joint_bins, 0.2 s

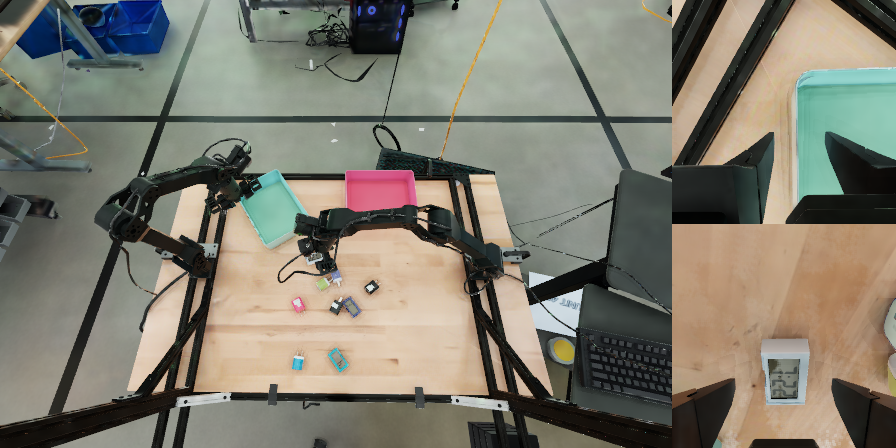R joints -6 140 114 -45 -9 -23, 46 80 29, -11 31 -94, -95 -30 1, 68. L joints 61 84 48 -46 -8 -62, 229 351 67, 16 6 -98, 54 -84 4, 37. Camera -251 6 929, 42 1 -91, 1 -100 -1

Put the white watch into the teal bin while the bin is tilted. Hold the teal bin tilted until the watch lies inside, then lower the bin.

128 130 125 133 128 128 217 128 132 123 137 128 128 115
